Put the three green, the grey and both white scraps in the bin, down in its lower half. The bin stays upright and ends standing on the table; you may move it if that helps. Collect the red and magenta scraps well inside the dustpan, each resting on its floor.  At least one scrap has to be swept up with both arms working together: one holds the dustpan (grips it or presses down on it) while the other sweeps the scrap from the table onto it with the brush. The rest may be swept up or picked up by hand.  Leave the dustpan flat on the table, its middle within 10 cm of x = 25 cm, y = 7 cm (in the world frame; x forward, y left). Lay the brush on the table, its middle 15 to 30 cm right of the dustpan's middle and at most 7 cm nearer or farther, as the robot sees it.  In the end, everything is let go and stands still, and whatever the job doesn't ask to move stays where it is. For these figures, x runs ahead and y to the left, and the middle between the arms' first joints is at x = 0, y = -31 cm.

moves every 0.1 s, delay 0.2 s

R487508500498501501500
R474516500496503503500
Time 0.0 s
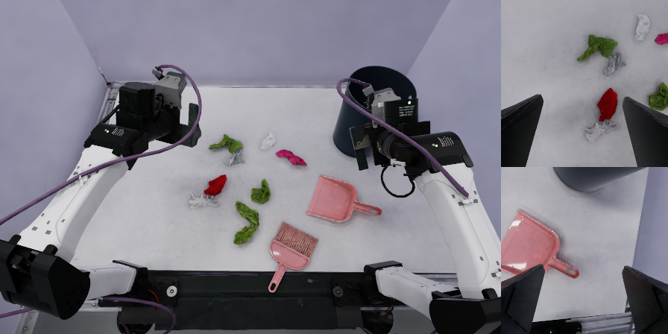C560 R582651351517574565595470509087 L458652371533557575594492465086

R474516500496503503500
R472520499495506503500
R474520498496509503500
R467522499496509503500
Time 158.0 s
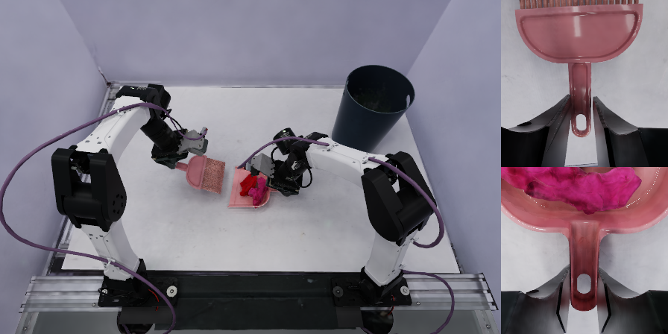C560 R528706351469595503515501599025 L443682364537593493490497401023

L508497494497506497490
L507497496498505498490
L506497497498504498490
L505498499499503499490
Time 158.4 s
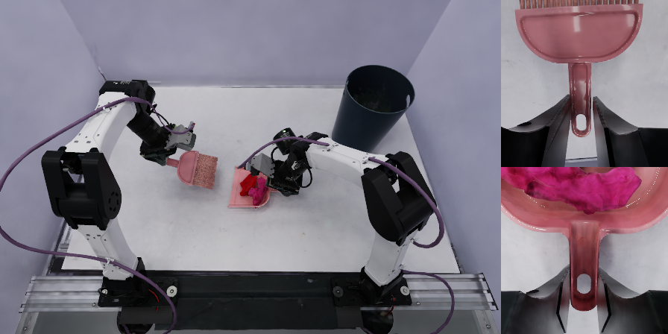C560 R528706351469595503515501599025 L441681363539592492489496401023

L503500500
L501503500
L500503500
L500503501
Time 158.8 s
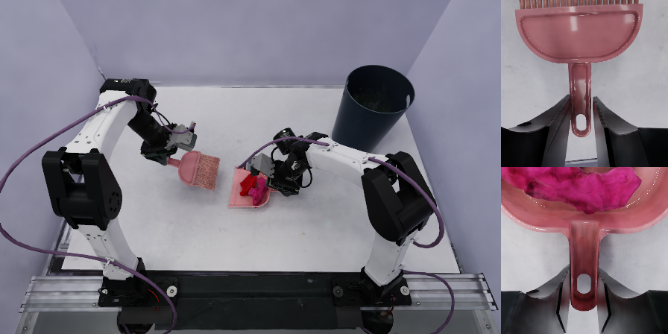C560 R528706351469595503515501599025 L442680362539591490486496401023

hold
hold
hold
hold
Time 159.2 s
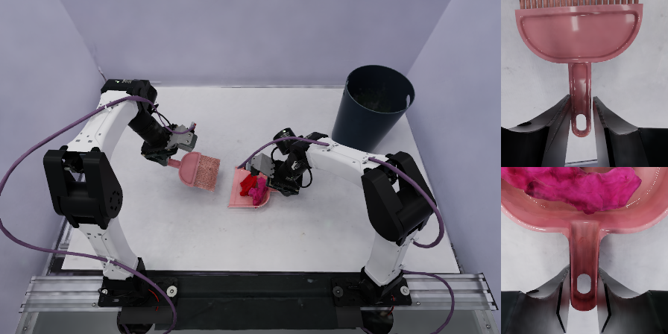C560 R528706351469595503515501599025 L443681362539591489486495401023

R501486500 L509506491500498497490
R503472500500500501490 L518512481500497493490
R514463500 L526518472499496490490
R522454502501500503490 L530515470501495489490
R529450503502500505490 L531510476505493488490
R534456502502499505490 L531510479506493487490
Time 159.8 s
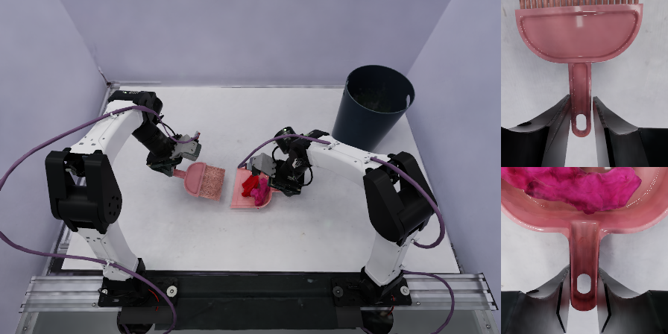C560 R532703351472596501515503599025 L448687353545588484486489402023

R536467499502498505490 L531511480505492487490
R537477496500497505490 L531512481504492486490
R525484494499496506490 L524508489504494489490
R525488491498496506490 L525509487504494488490
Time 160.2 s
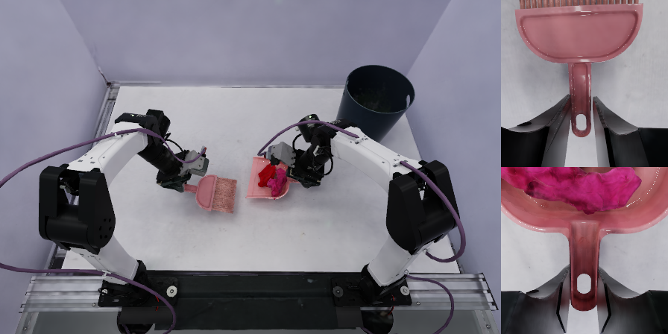C560 R545694354472596506518499598025 L457692344554583487490491401023

R525490490498495506490 L528510485505493488490
R527489490499496506490 L530513479504493487490
R518489491499497506490 L524507487504494489490
R505489491499496506490 L518509498505495491490
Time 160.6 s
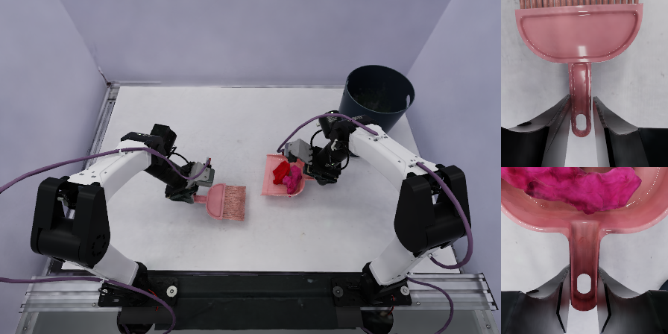C560 R556693354472596505518500598025 L463697336561579489493491401023

R493491491499496506490 L513513504505495492490
R490491491499497506490 L511517500504496494490
R490491492499498506490 L510516499503497494490
R490491493499498506490 L509512501504498495490
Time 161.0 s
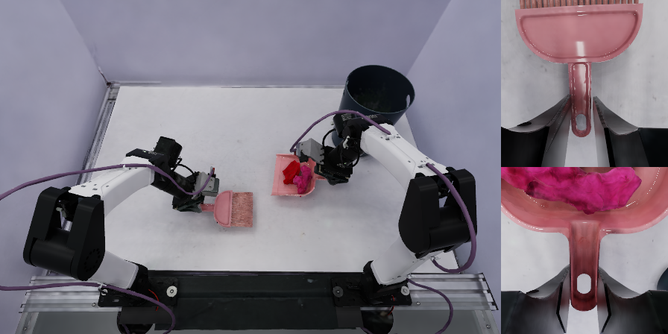C560 R560693354472596505517500599025 L467701333565575491496492400023

R491492494499499506490 L507509504504498495490
R493494496500499504490 L505510503503498496490
R495497498 L504510502502499497490
R497499500 L503512501502499497490
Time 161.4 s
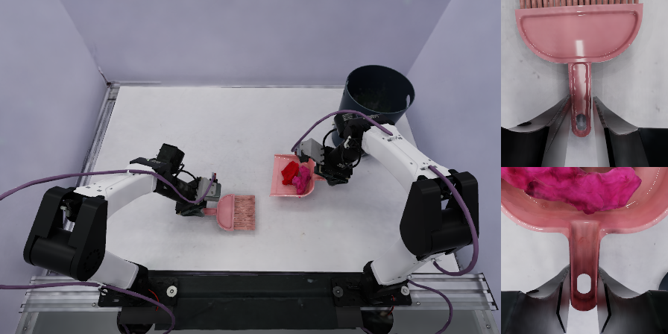C560 R559691352467594504515501599025 L468704333567574493497494400023

L502513500
L502511499
L502508500
L503505500
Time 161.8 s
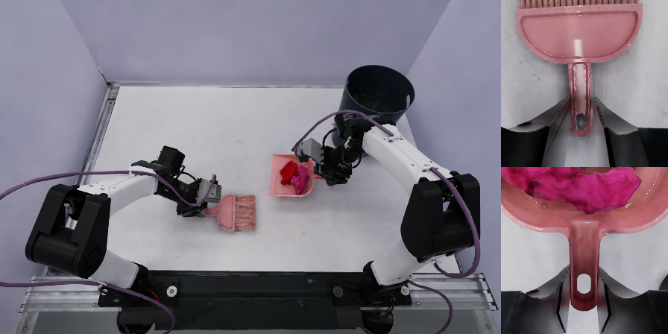C560 R558690352466594504515501599025 L469707333567574494497495400023

L502504500500499498523
L502504499500499498523
L502504498500499498521
L501503498
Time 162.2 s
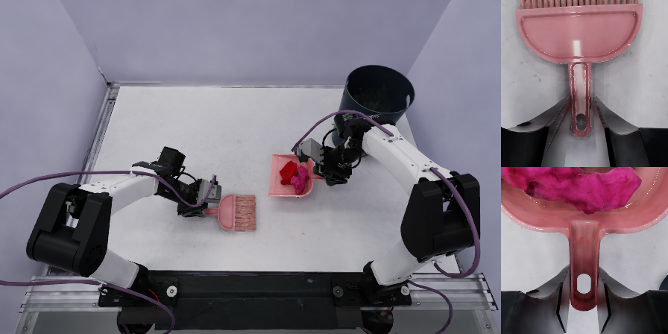C560 R558690352466594504515501599025 L469707334568573495497495400043

L500502498
hold
hold
hold
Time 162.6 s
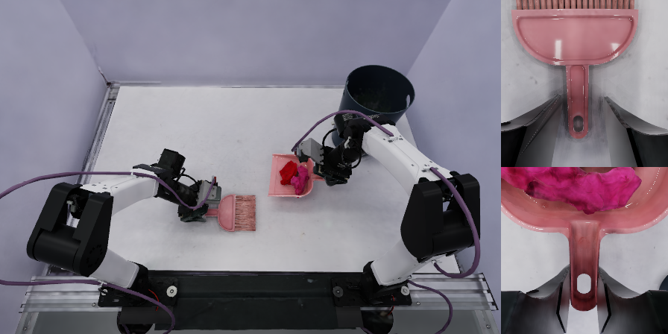C560 R558690352466594504515501599025 L469708333569572495498495400045

hold
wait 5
L492486500
L486473500
L485470501
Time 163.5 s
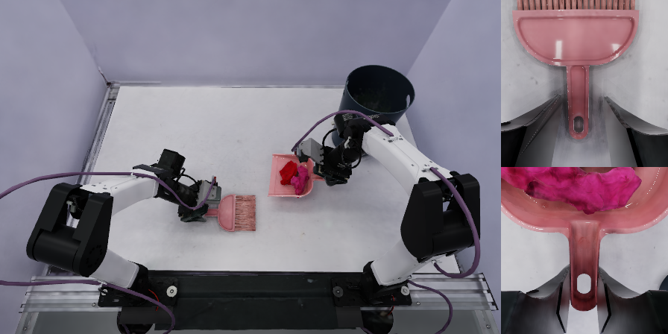C560 R558690352466594504515501599025 L469708333569572495498496400045

R493503498500500503490 L484462509501497500500
R484505497500500507490 L485459511500494499500
R476508496501501511490 L483455511499491499500
R464508496503501517490 L487456515500487499500
